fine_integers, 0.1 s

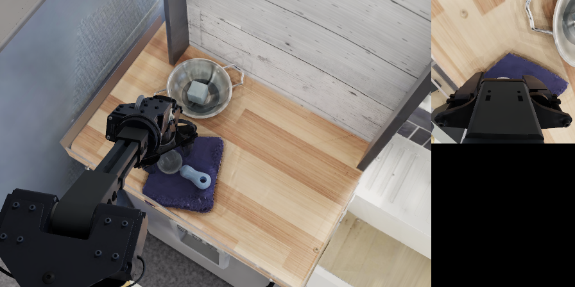R 247 102 24, 1 0 -100, 87 -49 1, 49. Camera 63 -96 763, 30 19 -94, 53 -85 0
24675,10153,2366,27116,15801,217,4948

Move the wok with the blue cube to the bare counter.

24678,10145,2906,27039,15916,286,5010
